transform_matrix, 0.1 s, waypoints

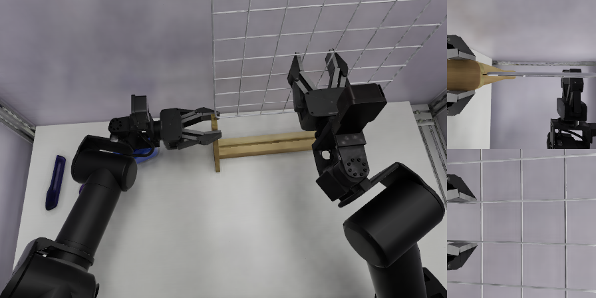R 485 -160 368, 100 -1 0, -1 -100 0, 52. L 481 17 165, -1 -100 1, -100 1 0, 40. Camera 161 35 816, 37 -4 -93, -12 -99 0
right matrix: -0.005 -0.008 1.000 0.485 0.000 -1.000 -0.008 -0.160 1.000 0.000 0.005 0.368; gripper: 0.052
left matrix: 0.000 -1.000 -0.014 0.481 0.007 0.014 -1.000 0.017 1.000 0.000 0.007 0.165; gripper: 0.040

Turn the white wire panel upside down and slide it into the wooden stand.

right matrix: 0.002 -0.010 1.000 0.485 0.000 -1.000 -0.010 -0.160 1.000 0.000 -0.002 0.358; gripper: 0.011
left matrix: -0.004 -1.000 -0.026 0.482 0.011 0.026 -1.000 0.017 1.000 -0.004 0.011 0.165; gripper: 0.000
